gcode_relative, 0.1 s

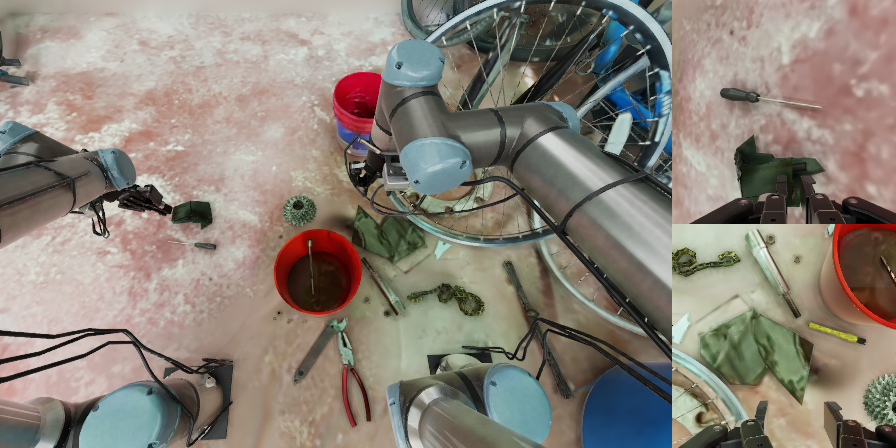R 420 -123 206, 0 0 -100, 0 100 0, 49. L 464 430 59, -4 -50 -87, 0 87 -50, 15. Camera 83 0 758, 42 -4 -91, -4 -100 3

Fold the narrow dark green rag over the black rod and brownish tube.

T1 G91 G1 X0.0 Y0.0 Z0.0 A0.0 B0.0 C0.0 S50.0
T2 G91 G1 X0.4 Y2.1 Z6.5 A0.0 B0.3 C0.0 S55.1
